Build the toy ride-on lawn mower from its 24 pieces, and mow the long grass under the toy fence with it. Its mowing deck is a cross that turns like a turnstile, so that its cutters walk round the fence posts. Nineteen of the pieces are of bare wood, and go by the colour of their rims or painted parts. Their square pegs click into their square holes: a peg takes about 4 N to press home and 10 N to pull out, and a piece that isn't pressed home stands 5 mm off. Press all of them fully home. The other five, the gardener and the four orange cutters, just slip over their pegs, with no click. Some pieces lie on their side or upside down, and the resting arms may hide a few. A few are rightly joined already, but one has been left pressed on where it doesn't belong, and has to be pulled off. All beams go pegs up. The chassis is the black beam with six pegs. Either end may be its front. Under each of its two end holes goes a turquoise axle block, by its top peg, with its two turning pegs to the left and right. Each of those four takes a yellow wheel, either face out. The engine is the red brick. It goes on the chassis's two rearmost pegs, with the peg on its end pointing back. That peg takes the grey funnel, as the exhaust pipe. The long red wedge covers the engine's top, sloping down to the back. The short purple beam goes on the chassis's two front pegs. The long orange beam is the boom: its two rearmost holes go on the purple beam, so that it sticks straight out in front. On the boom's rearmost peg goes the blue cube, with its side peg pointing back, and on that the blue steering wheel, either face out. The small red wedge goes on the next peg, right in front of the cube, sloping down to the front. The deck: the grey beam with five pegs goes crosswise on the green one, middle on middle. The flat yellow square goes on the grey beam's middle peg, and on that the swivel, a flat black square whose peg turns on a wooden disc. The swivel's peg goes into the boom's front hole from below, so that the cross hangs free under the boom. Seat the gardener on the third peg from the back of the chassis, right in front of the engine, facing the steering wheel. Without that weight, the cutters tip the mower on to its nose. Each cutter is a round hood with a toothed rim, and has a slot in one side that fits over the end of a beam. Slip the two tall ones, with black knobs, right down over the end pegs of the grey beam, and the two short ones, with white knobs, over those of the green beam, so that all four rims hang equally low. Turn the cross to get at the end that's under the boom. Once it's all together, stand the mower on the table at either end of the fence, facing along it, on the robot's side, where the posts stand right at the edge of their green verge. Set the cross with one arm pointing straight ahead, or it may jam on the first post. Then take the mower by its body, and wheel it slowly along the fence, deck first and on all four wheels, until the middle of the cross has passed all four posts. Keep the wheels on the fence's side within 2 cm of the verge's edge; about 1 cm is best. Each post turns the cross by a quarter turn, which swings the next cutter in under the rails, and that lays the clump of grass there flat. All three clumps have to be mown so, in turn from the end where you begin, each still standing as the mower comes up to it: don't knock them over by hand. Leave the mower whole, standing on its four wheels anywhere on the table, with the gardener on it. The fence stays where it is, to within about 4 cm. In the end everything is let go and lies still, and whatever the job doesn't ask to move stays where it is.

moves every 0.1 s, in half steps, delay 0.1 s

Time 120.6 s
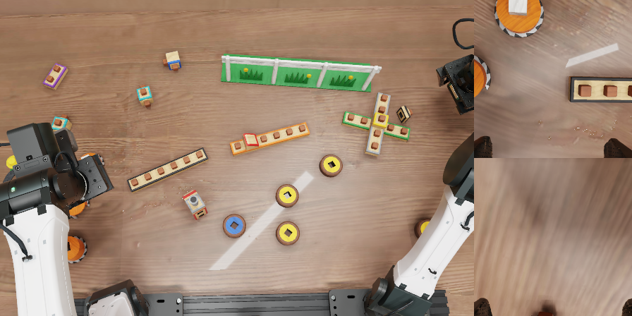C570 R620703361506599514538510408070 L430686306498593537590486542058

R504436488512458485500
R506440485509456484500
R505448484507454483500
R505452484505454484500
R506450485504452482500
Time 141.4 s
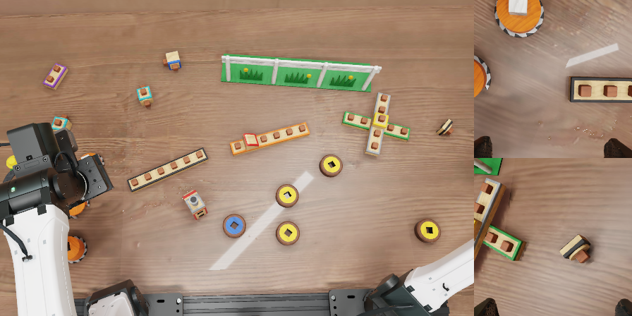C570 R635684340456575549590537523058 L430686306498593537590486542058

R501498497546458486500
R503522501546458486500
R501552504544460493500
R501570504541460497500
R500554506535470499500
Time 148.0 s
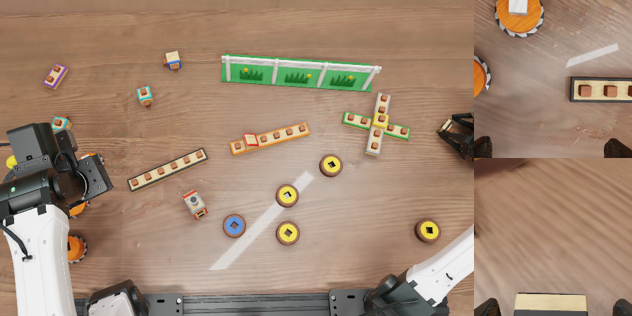C570 R624719351435551557565498576053 L430686306498593537590486542058

R502508493499504504500
R500508494500504506500
R500508494500502506500
R499508492500502506494
R502510493499502504494
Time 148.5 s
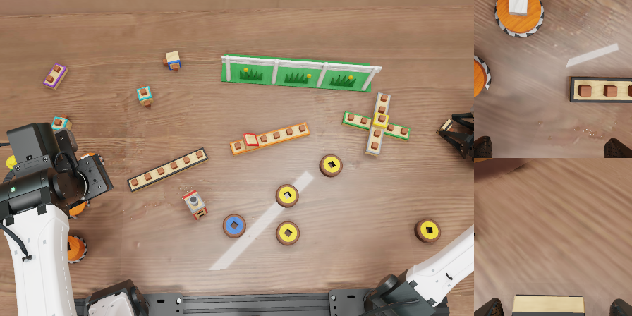C570 R624718351435550557566498575050 L430686306498593537590486542058

R499510492
R498512494
R497510497
R499508498
R499508498498500501494
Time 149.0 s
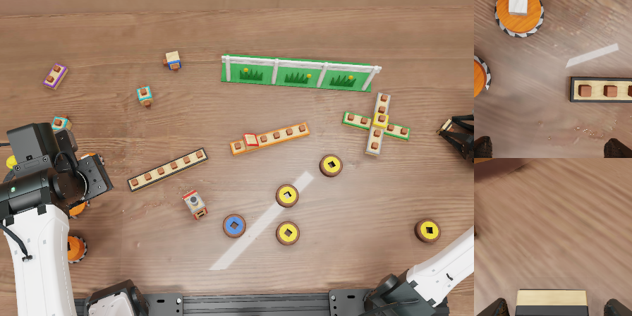C570 R624719350435550558566499575047 L430686306498593537590486542058

R499508498498500501494
R499508498
R497508499
R497508499
R497508499
R499506498498500501460
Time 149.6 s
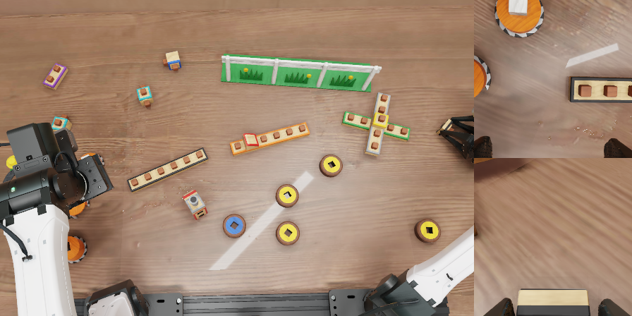C570 R624719350435550558566500575042 L430686306498593537590486542058

R499504498498500501460
R499502498500500500471
R500502500500500500471
R500502500500500500471
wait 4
R503482503501500497490
R509464508504500494490
R503446509499498492490
R498430511496496489490
R501418510483494482490
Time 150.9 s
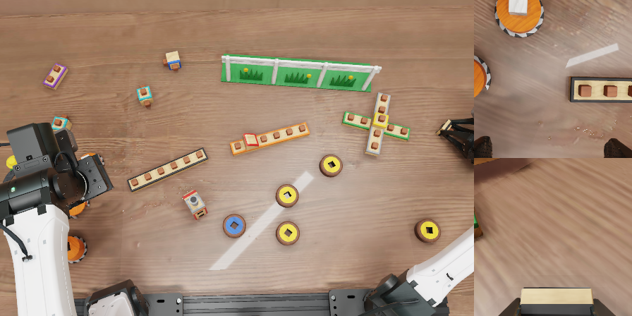C570 R623719349434550556566504575031 L430686306498593537590486542058

R505406509473492477490
R506394513471490465490
R506394513471490459490
R501400510473490452490
R497406510476490449490
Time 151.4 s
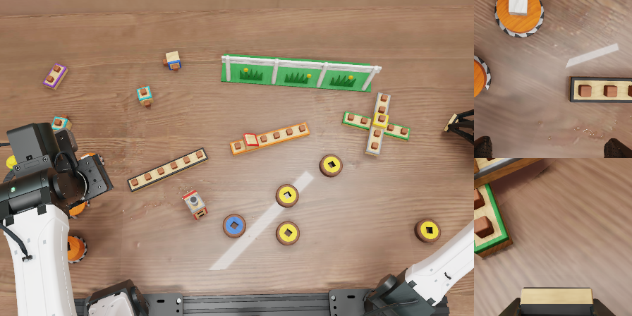C570 R622707349438569538563514577031 L430686306498593537590486542058

R484418510478490448490
R478426510478490448490
R467436509478488448490
R463444508478486448490
R458448508478486448490
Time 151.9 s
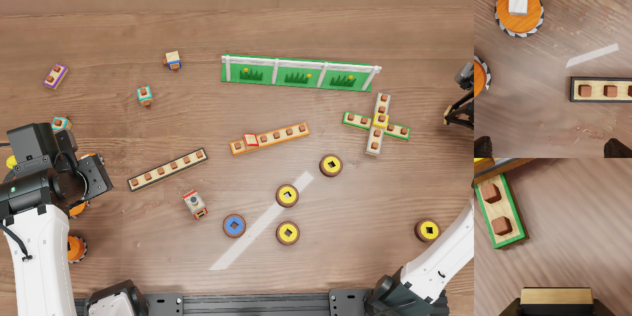C570 R615702350456588517557514581031 L430686306498593537590486542058

R458450508480486448490
R460448507484486446490
R461446509488488447490
R463444508492488446490
R462444507496486444490
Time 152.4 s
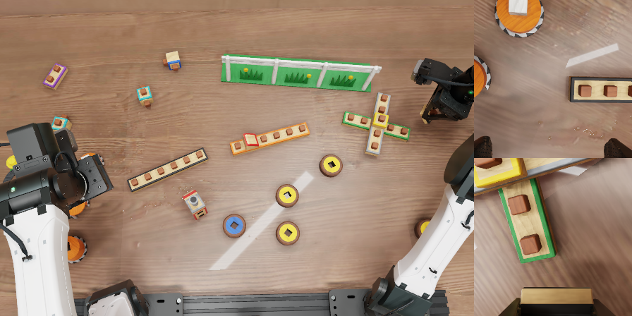C570 R603703351480598496549514586031 L430686306498593537590486542058

R461444505498486444490
R460450501500486443490
R462456500500486443490
R463458502500486443490
R465456503504486444490
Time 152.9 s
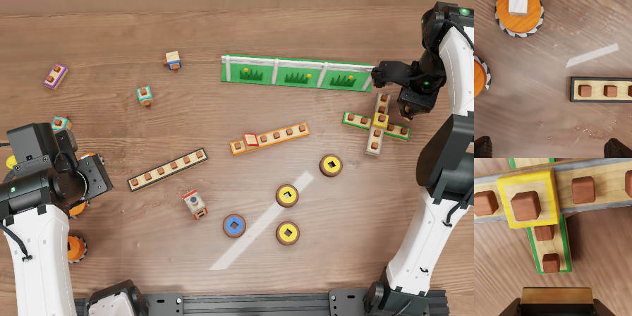C570 R591702352511599487540507591031 L430686306498593537590486542058

R465456503509484444490
R484456501509490459490
R487454505512492462490
R487456506511492465490
R487460505511490465490
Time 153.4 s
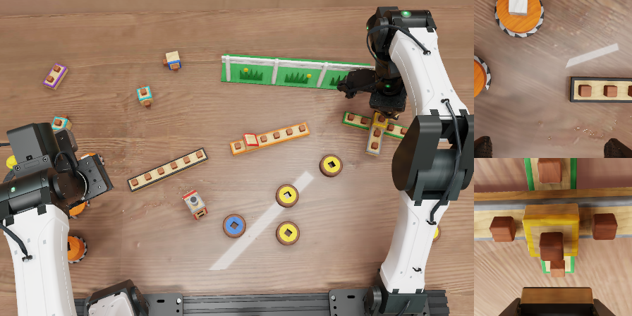C570 R585702351535593487532501595031 L430686306498593537590486542058

R488468508510492473490
R498476505509496482490
R506480506508498487490
R504488505507498489490
R501492504506498492490
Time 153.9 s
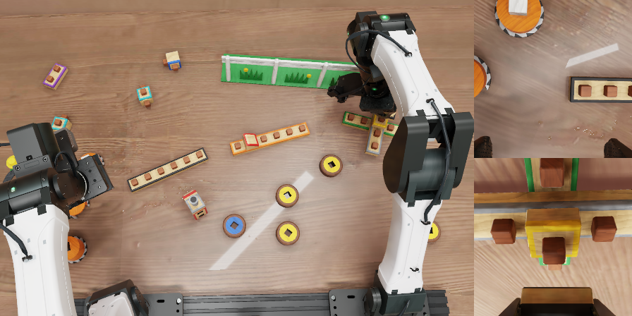C570 R583703351544589488529498596031 L430686306498593537590486542058

R499494504504496492490
R498490505504496492490
R498488505504496492490
R498488505504496494490
R498488505504496494490
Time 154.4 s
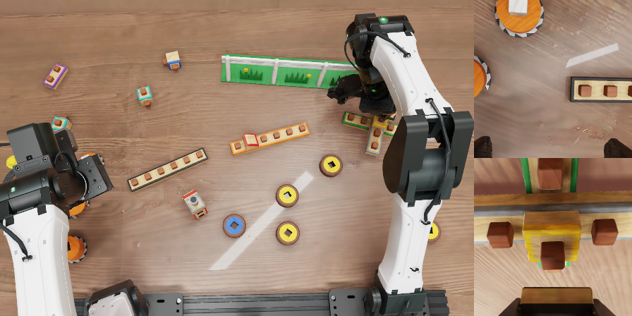C570 R583704351545589489529498596031 L430686306498593537590486542058

R498486505504496494490
R498486505504496494490
R497486503502498495490
R499486503
R499488504
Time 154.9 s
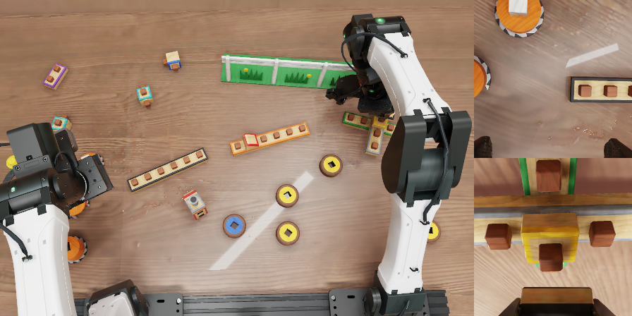C570 R583703352547588490527497596031 L430686306498593537590486542058

R501490504
R499490504
R499490503
R499490503
R499494503
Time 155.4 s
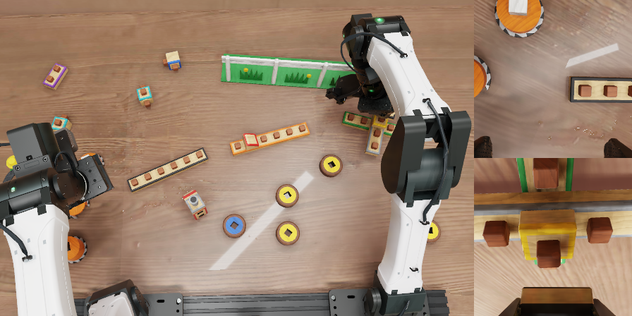C570 R583703352547588490528496596031 L430686306498593537590486542058

R499494503
R499496503
hold
hold
hold
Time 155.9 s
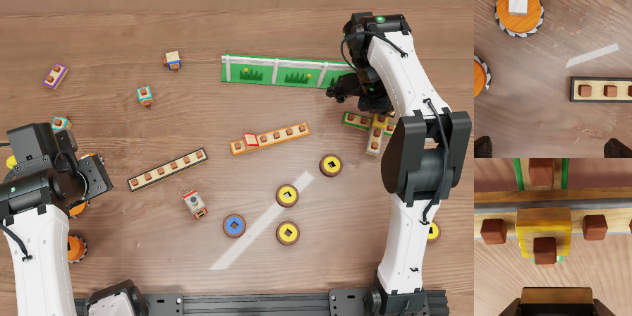C570 R583702352547588491527495596031 L430686306498593537590486542058

hold
R499506498
R497512497498500501490
R497514497
R496520495496500499490
R498526494494500500490
R497530492494500500490
R499528492494500500490
R499528492491500499490
R501528489491500499490
R500528494494500500490
R502528493494500500490
R501528491492500501490
R501526491491500499490
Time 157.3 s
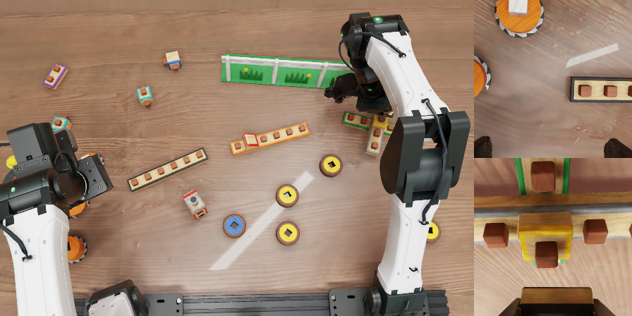C570 R582703352547588490527496596031 L430686306498593537590486542058

R502522493494500500490
R501514496
R499504498
hold
hold
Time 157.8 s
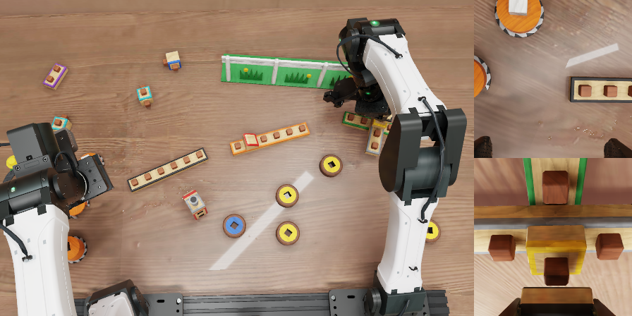C570 R582706351548587488527498596031 L430686306498593537590486542058

R501504502
R501506502
R501506502
R500506500
hold
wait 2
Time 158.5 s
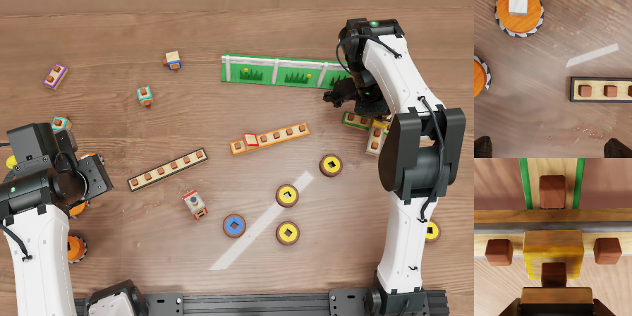C570 R582706351548587488527498596031 L430686306498593537590486542058

hold
R501506497497500499490
R501510497
R501512496496500499490
R501512497
R501512497496500499490
R501512497
R501512497496500499490
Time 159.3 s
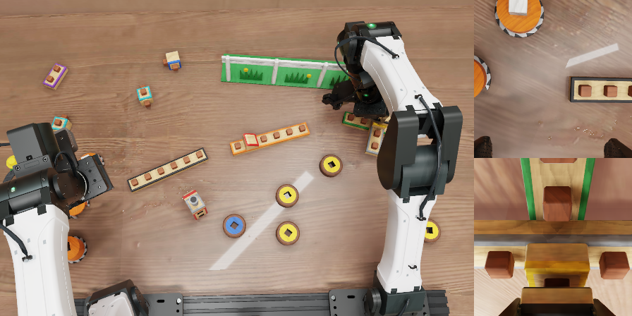C570 R582709351548587486527501596031 L430686306497593537590486542058

R501512497496500499490
R497520499496500501490
R493526498497502503490
R489536493494502508490
R483548489491504511490
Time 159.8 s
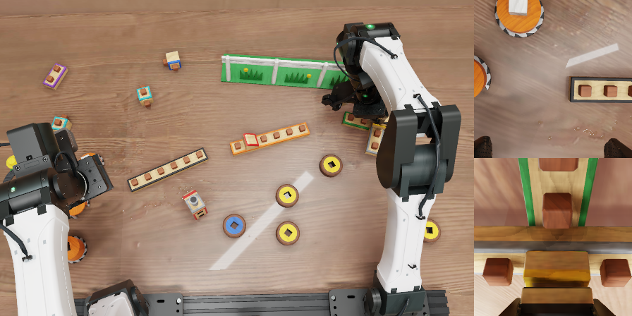C570 R582710351548587486527501596031 L430686306497593537590486542058

R482558483488504515490
R476572479483506518490
R476572479483506518490
R476572479483506518490
R484554484487506513490
R492536488492504509490
R496522493495502504490
R499508496498500501490
R499510496
R497510497
R497510497
R497510497
R497510497
R497510497
R497510497
R497510497
R499506498
R502500499500500500490
R502500499500500500528
R502500499500500500528
R502500499500500500522
hold
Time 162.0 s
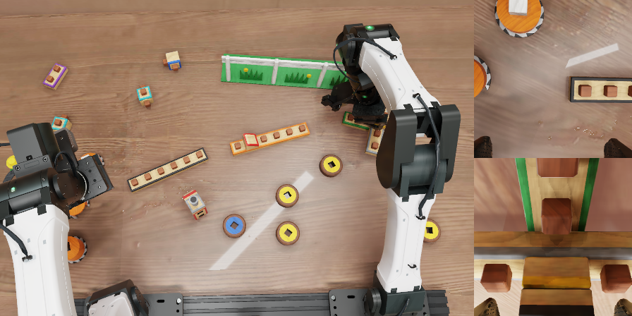C570 R582711351548587486527501596057 L430686306497593537590486542058

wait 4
R491488505502500499500
R483476512504498501500
R476454517511498501500
R467434522518500502500
R468432513511498513500
R473432507505498526500
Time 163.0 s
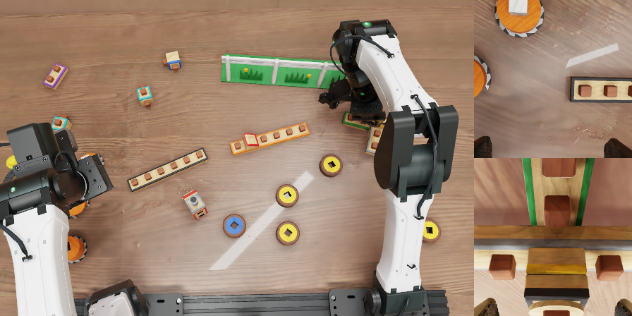C570 R579706352547587487526500597057 L430686306497593537590486542058

R458442506502488537500
R439454508502480544500
R432460504503474547500
R428452505506472549500
R426448506509468550500
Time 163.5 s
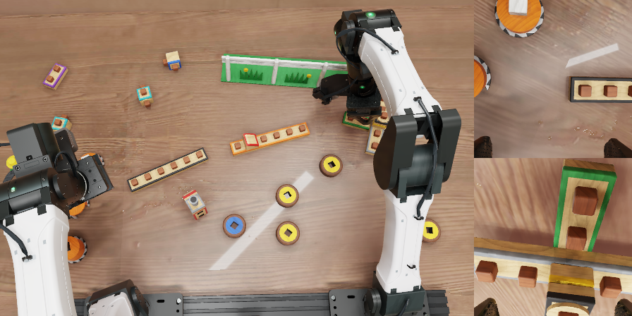C570 R571704351528595485515511598057 L430686306497593537590486542058

R424450505510468549500
R423454503510466549500
R421458497510466549500
R419464492506464549500
R420464489503464547500
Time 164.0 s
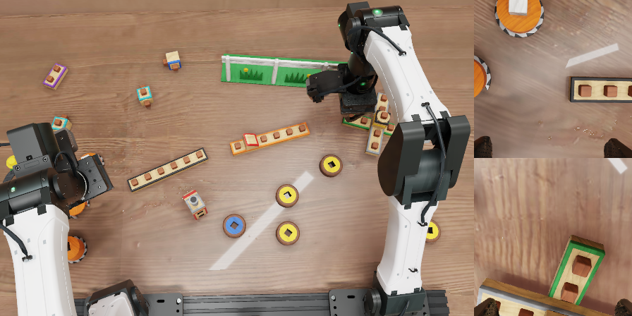C570 R559701351502599489494511599057 L430686306497593537590486542058

R436466492506472536500
R441464493509476533500
R445464493510478530500
R447462493510480530500
R454460495511482526500
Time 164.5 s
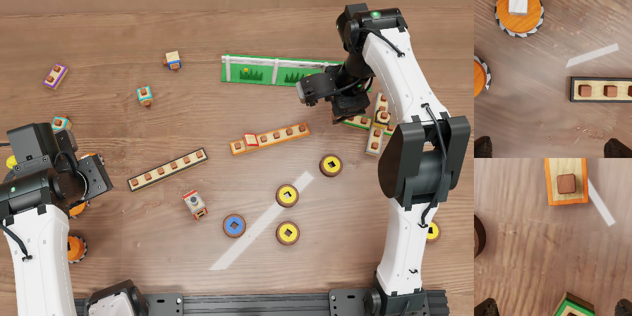C570 R550701350485598488479509597057 L430686306497593537590486542058

R462466494511486520500
R467474496510490516500
R471478495509492514500
R473480496508494512500
R475478496510494509500
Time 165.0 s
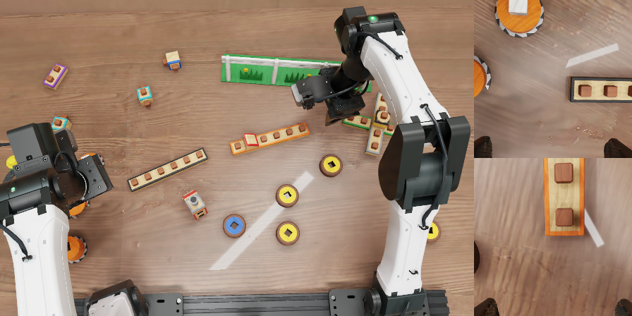C570 R547703350479597488473506596057 L430686306497593537590486542058

R478472497510496509500
R480466496509496508500
R483464499509498508500
R483464499509498508500
R483464499508498506500
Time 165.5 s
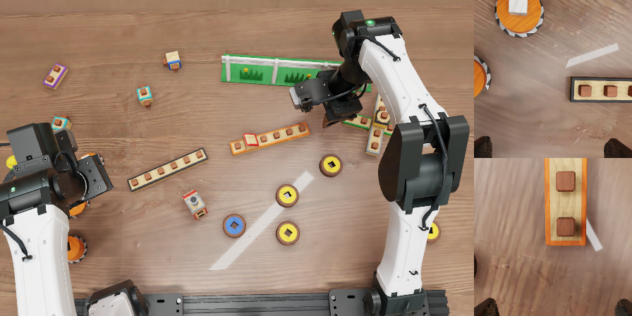C570 R546704349478597488472505596057 L430686306497593537590486542058

R485464499508498506500
R487470500508498506500
R492482501506498504500
R497496499
hold
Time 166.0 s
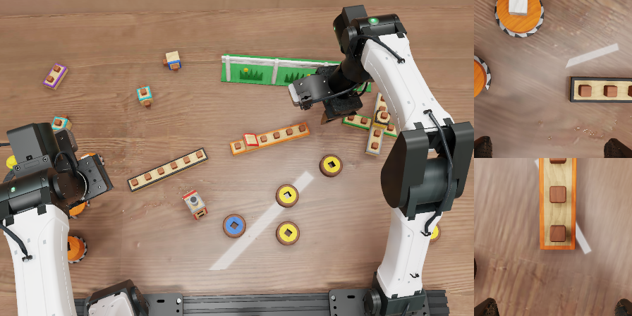C570 R544699349475597493471500596057 L430686306497593537590486542058

R500504500
hold
hold
R493526498497500499500
R484550497
R478574486493500498500
